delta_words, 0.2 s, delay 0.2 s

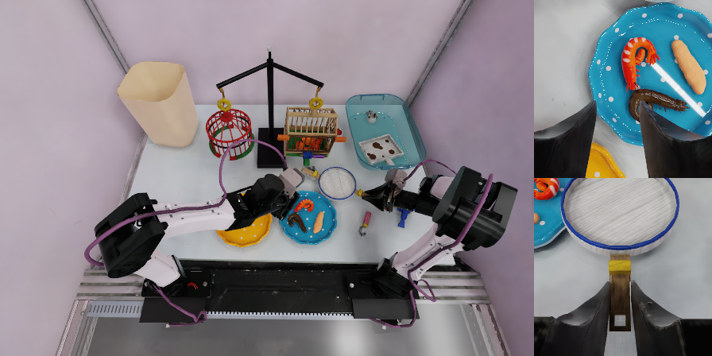R 314 790 399, -83 28 48, 49 -5 87, 17. L 45 752 360, 62 59 52, 65 -2 -76, 38. Camera 849, -2 86 51, 100 3 0

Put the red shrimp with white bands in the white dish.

R left 2 down 3 near 5 tipnear 2 cw 1 tipleft 2 close 17 L right 16 down 20 away 3 tipaway 2 ccw 7 tipright 1 close 1
